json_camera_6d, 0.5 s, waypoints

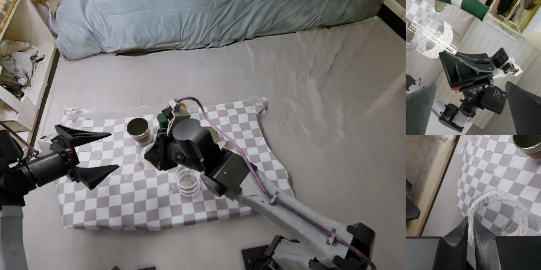R -146 53 554, -82 -20 53, 56 -12 82, 6. L -226 39 490, 64 -36 68, -2 -89 -46, 87. Camera 755, 0 -49 -87
{"right": {"position": [-0.146, 0.053, 0.554], "rotation": [0.103, -0.972, -0.213, 0.563, -0.120, 0.818], "gripper": 0.006}, "left": {"position": [-0.226, 0.039, 0.490], "rotation": [-0.767, -0.281, 0.577, -0.019, -0.889, -0.458], "gripper": 0.087}}

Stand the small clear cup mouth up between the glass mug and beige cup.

{"right": {"position": [-0.203, 0.111, 0.629], "rotation": [-0.548, -0.734, -0.402, 0.481, -0.669, 0.566], "gripper": 0.000}, "left": {"position": [-0.333, 0.107, 0.507], "rotation": [-0.916, -0.389, -0.096, 0.398, -0.852, -0.342], "gripper": 0.087}}
